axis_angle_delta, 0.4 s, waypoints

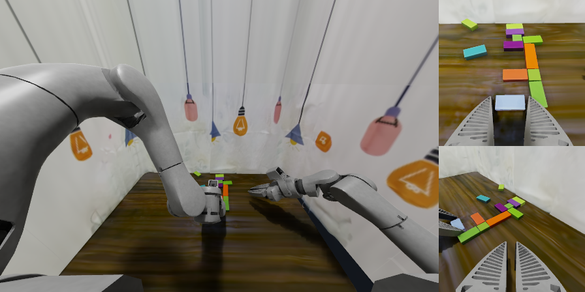R 363 -149 69, 51 57 -64, 75 -66 0, 15. L 301 44 20, 57 -3 -82, -4 -100 0, 67. Base. Camera -122 25 585, 89 0 -45, 0 -100 0

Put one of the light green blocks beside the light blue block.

right position: 0.0 0.0 0.0; rotation: -0.49 0.40 -0.78 0.1; gripper: 1.6
left position: 0.0 0.2 0.2; rotation: -0.06 -0.08 1.00 0.6; gripper: 6.8
base: 0.0 0.0 0.0
